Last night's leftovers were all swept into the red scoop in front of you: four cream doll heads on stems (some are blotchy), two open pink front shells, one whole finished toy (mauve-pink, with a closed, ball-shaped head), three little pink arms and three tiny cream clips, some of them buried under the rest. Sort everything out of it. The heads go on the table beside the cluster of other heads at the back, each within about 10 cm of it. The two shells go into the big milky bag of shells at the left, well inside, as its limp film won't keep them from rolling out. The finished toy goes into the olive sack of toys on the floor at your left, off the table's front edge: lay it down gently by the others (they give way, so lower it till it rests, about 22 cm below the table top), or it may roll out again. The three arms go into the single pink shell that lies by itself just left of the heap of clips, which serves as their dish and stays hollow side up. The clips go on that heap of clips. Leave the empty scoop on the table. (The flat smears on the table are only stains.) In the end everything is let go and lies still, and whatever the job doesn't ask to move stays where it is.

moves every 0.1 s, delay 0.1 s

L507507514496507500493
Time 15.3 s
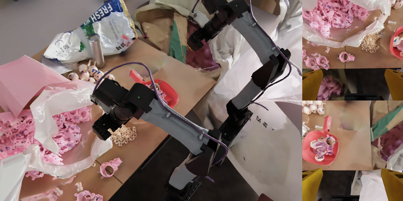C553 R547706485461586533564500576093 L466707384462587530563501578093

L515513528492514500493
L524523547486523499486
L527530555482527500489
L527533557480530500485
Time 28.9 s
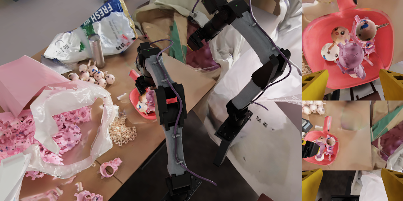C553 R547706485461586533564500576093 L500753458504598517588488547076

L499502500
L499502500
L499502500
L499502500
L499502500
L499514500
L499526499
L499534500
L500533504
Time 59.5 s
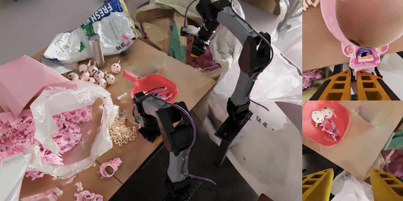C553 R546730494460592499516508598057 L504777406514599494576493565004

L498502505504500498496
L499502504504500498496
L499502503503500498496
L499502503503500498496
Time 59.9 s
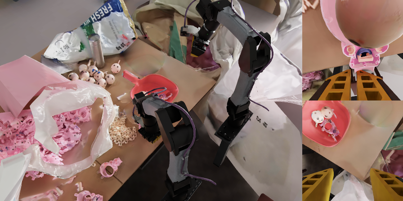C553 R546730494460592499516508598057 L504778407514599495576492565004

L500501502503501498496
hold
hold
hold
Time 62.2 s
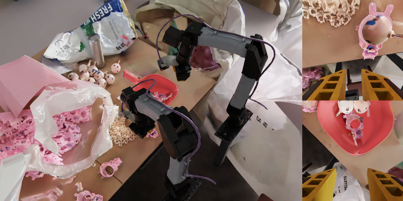C553 R527741464486599503476493597046 L492764405510599504567491573019

R458517459515485483500 L430466460500481515500
R459513457514485483495 L429465462502482516500
R464513455513484481500 L428463464503482517500
R467514454512483481494 L432464468503484517500
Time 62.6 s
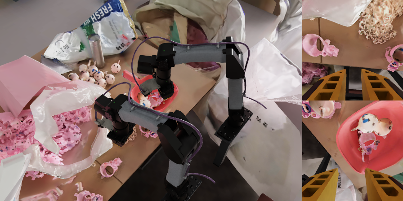C553 R510749446501599514453488588040 L469755392495600506547497588019

R471515453510483482500 L435467471503485516500
R477511459509485487500 L448476479502489512500
R482508465508487492500 L458485485501492509500
R491503477507490495500 L474492494500497506500
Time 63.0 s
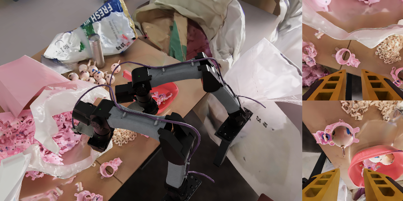C553 R496757429509597522435489575035 L451746382481598507530499595019

R495500486506493497500 L483495499500499505500
R501498496505496497500 L487495501500500504500
R504497502504498496500 L487495501500500504500
R505497503504498496500 L487495501500500504500
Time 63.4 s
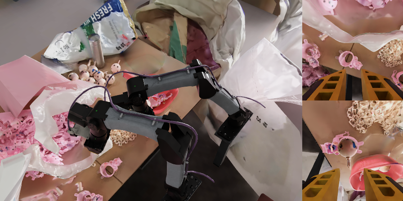C553 R493758423507597525431487571035 L449745381480598507528499596019

R505498503504498496500 L488495501500500504500
R505498503504498496500 L490496501500500504500
R505498503503498496500 L493498501500500503500
R504499502503499497500 L495499500
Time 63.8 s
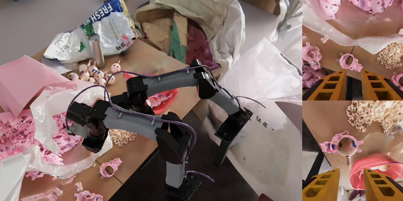C553 R493758423508596526430487570035 L447744381477597507528500596019

R504499501502499498500 L497499500
R502499500
hold
hold
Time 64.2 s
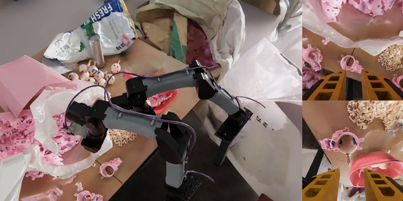C553 R494757424510595528429487570035 L445744381476597507528500596019

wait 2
R503508502500500497500
R506515504500500494500
R510524507500500490500
R513532510501501487500
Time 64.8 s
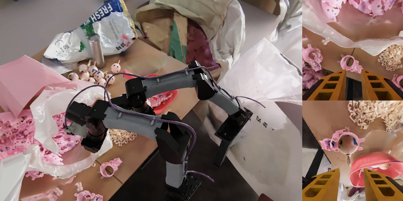C553 R494759424512595529429488569035 L445744381476597507528500596019

R515531511501501487500
R514528510500501488500
R513521511500501490500
R511518511499501491500
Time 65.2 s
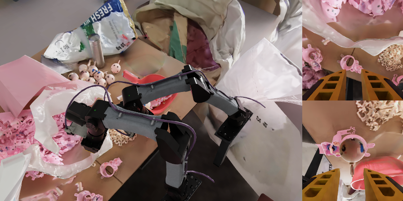C553 R496767425521593530427494568035 L445744381476597507528500596019

R510513510499501493500
R509510508499502494500
R509507507499502495500
R508506506499502496500
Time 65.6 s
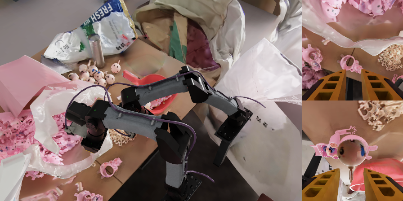C553 R497769426524592531427496568035 L445744381476597507528500596019

R508505506499502496465
R508505506499502496465
R507505505499502497487
R505503502
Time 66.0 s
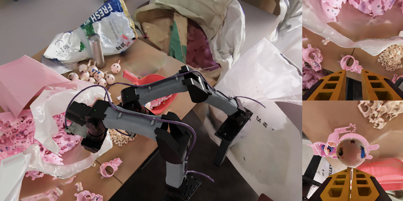C553 R498770427526592531428498569000 L445744381476597507528500596019

R503501499
R500500497
R500488498499500503500
R500476498499500507500
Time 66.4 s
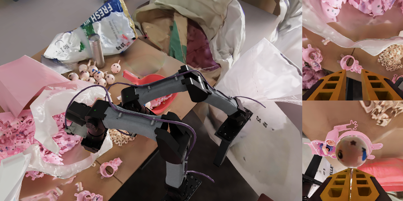C553 R499771428528591530428499570000 L445744381476597507528500596019

R499457498499500513500
R498437498499500519500
R494433498499499521500
R495440499499500520500
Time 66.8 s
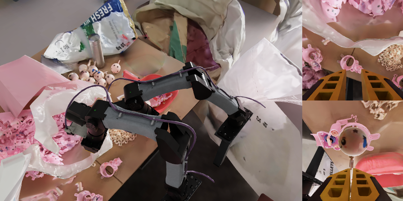C553 R499763428522593529428495570000 L445744381476597507528500596019

R497462500500500513500
R498478500501500508500
R498485500501500506500
R498486500501500505500
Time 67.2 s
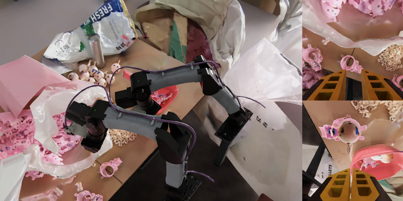C553 R499754428513595527429489570000 L445744381476597507528500596019

R498486500501500505500
R498486500501500505500
R498486501501500505500
R498487501501500505500
R498490501501500504500
R498495500
R498499500
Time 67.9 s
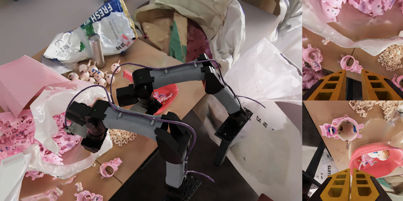C553 R499751428509596528430487570000 L445744381476597507528500596019

R498501499
R498501499
R498501499
R498501498
R498501498
R498501499
R499502499
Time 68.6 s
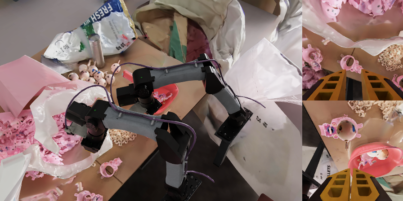C553 R499751428508596528430486570000 L445744381476597507528500596019

R499502499
R500502499
R499510496505501499514
R499517493510502498511
R498525489514503497519
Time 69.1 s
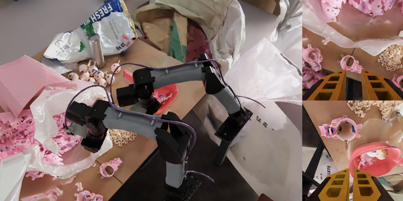C553 R498750427508595530430484570007 L445744381476597507528500596019

R498534489517504496511
R499531494515504497511
R499523499512504499506
R500513503508504500500
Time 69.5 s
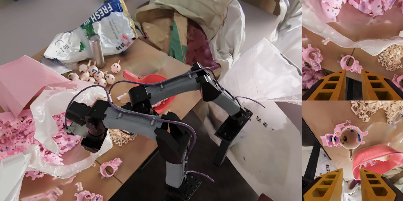C553 R498757422510590542430476568025 L445744381476597507528500596019

R500511505506503499500
R505525512505502492500
R510537519504501485500
R513543522504500482500
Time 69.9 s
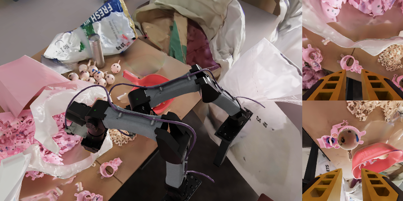C553 R498759422510588546432472568027 L445744381476597507528500596019

R515543523503500481500
R514536522502500485500
R511529519501499490500
R509522514501498493500
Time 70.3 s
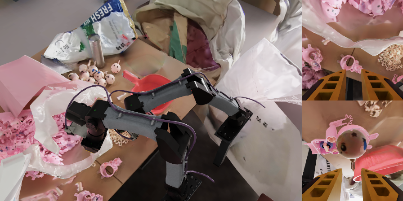C553 R501768427522585548430479568027 L445744381476597507528500596019

R504518510500498495500
R501513508500498497500
R501511508500499497500
R502511508501499497473
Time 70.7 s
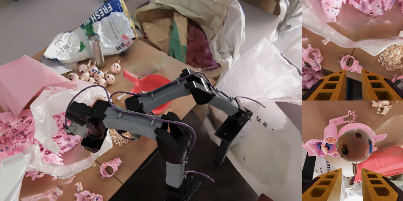C553 R502770428523584548429481568027 L445744381476597507528500596019

R502511508501499497473
R503510508501499497490
R503509505500500497500
R501506502
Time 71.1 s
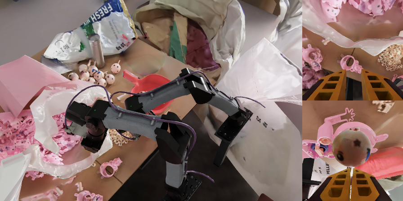C553 R502771429524584549429481568000 L445744381476597507528500596019

R500504500
R500493499
R500482499
R500468499500500505500
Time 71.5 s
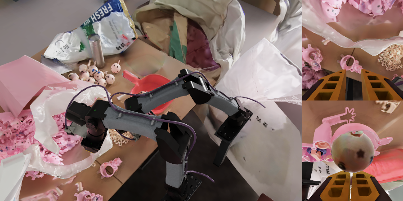C553 R502773430525583549428482567000 L445744381476597507528500596019

R501456499500500509500
R503445500500500512500
R503435500499500516500
R505440500500500514500
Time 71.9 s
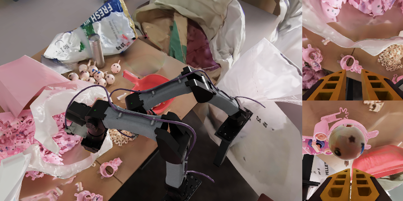C553 R500767430519585548430478567000 L445744381476597507528500596019

R508453500500500510500
R509470500501501505500
R510480500
R510482500
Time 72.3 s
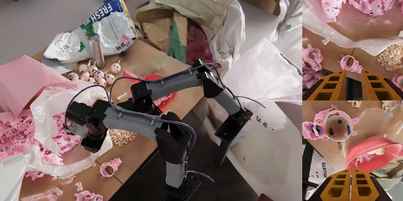C553 R499757430510587548432471567000 L445744381476597507528500596019

R510482500
R509482500
R509482499
R508483499
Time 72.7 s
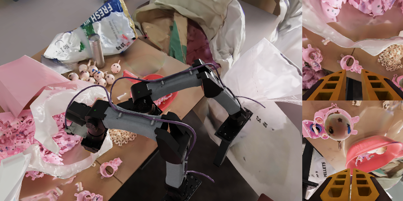C553 R500756431510587548432471567000 L445744381476597507528500596019

R506487499
R503494498
R501500498
R499503498
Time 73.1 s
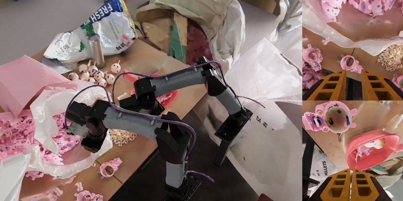C553 R502752431509587548433469568000 L445744381476597507528500596019

R499503499
R499503500
R499503500
R499503500
R499502500
R498502500
R498502500
R498502499
R501512496500496506514
R503523491501492513509
R502530486501488521514
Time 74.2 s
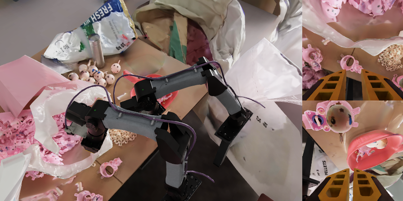C553 R505755431511586550432470567007 L445744381476597507528500596019

R490526481500485531507
R478516483498487532509
R472510486498490529505
R469501489497494523500
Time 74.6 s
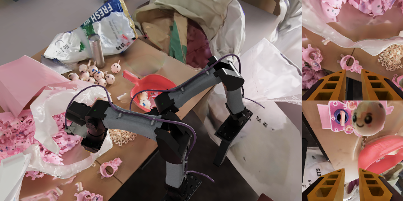C553 R512766427492585552429459557020 L445744381476597507528500596019

R473496492498496517500
R475500499498497513500
R477507505498498510500
R480512509499498508500
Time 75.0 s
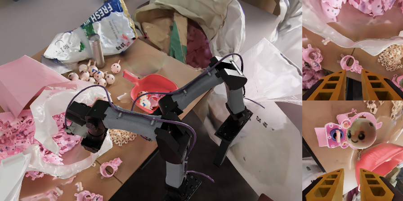C553 R508769426482584551432452555021 L445744381476597507528500596019

R479514511499498507500
R480514512499499506500
R481513510499499506500
R483514508499499505500
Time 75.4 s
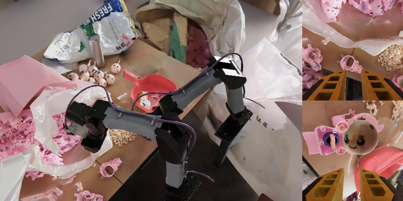C553 R506772429479584550433450555021 L445744381476597507528500596019

R484514507500499504500
R486511506500499503500
R487508505500499503500
R489506504500499503500
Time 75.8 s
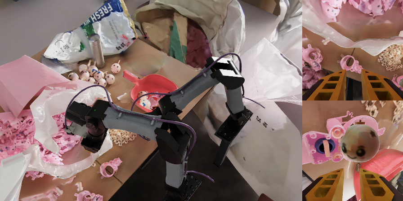C553 R505775430478584550433450554021 L445744381476597507528500596019

R490505504500500503500
R490505504
R490505504
R492504503
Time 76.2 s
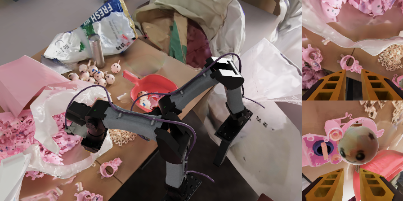C553 R504775430477584550433449554021 L445744381476597507528500596019

R494503501
R496502499
R498502499
R499501499
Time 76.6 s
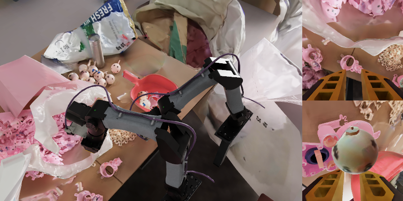C553 R502776431475583550434448554021 L445744381476597507528500596019

hold
R500501498
hold
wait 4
R500499499499500500511
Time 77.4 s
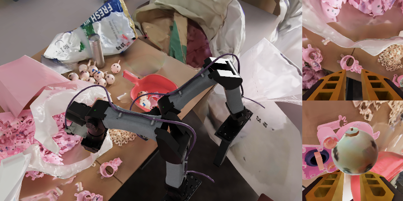C553 R502776431475583550434447554021 L445744381476597507528500596019

R500497499499500500511
R499496499499500500505
R499496500
R499495500
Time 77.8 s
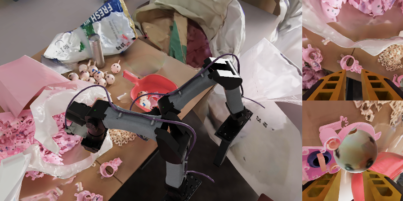C553 R502777431475583550434448554032 L445744381476597507528500596019

R499495500
R499495500
R499495500
R499495500
R498495499
R498496500
R499496500
R500497501
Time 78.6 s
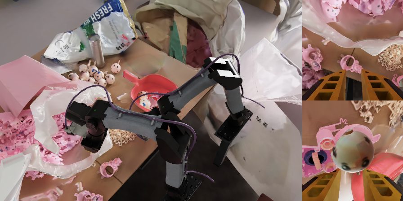C553 R502776430475584549434448555032 L445744381476597507528500596019

R500497501
R500497501
R501497501
R501498502
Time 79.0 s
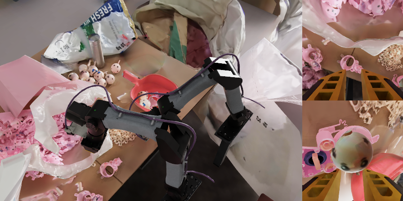C553 R501776430475584549434448555032 L445744381476597507528500596019

R501498502
R501498501
R501498501
R500498500
R500498500
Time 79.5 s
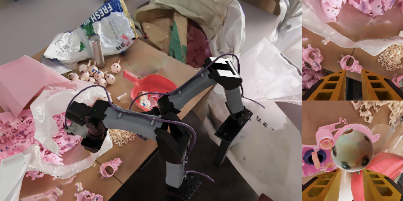C553 R502776431475584549434449555032 L445744381476597507528500596019

R500498500
R500498500
R500498500
hold
R500498500
hold
R499500501
R498502502
R497504503
R497506504
R497506504
R497506503
R497506502
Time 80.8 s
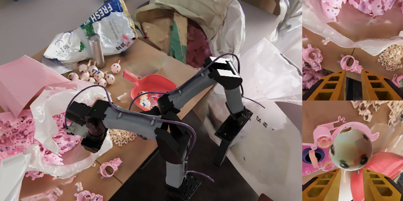C553 R502776431476584549434449555032 L445744381476597507528500596019

R497506502
R497506502500500501491
R498506502500500500491
R499507501500500500489
R500507500500500500494
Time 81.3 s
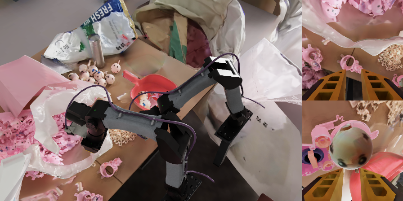C553 R501776432475583549434448555022 L445744381476597507528500596019

R501507499500500499491
R502508499500499498493
R503508499499499498493
R504509498
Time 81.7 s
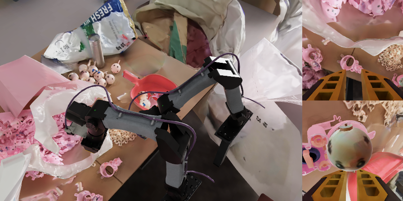C553 R500775432474582550435446554011 L445744381476597507528500596019

R504508497499500497491
R505508497498500497493
R506509496497499496500
R506508495497499496500
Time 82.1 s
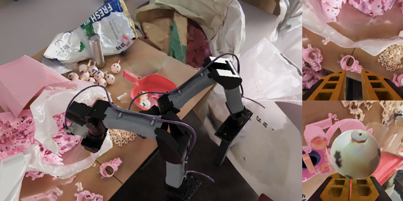C553 R500776433474582551435446553000 L445744381476597507528500596019

R502501498
R498494499
R497493500
R497493500
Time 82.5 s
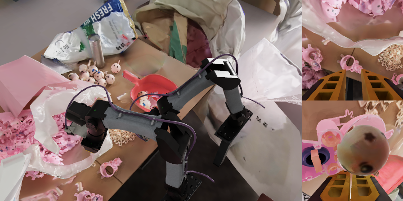C553 R502779432476584549433450555000 L445744381476597507528500596019

R497493501
R497493501
R497493501
R497493501
R497494501
R498494501
R499495501
R499496501
R500496501
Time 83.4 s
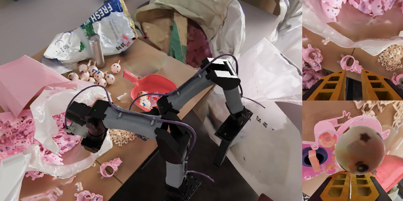C553 R501779432476584549434449555000 L445744381476597507528500596019

R501497501
R501498501
hold
hold
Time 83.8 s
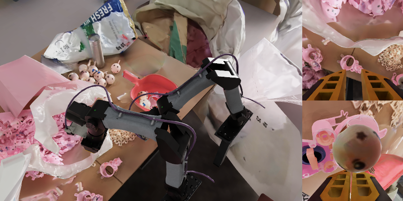C553 R501778432475583549434448554000 L445744381476597507528500596019

hold
hold
R504491494
R507480488
R506472484498499499514
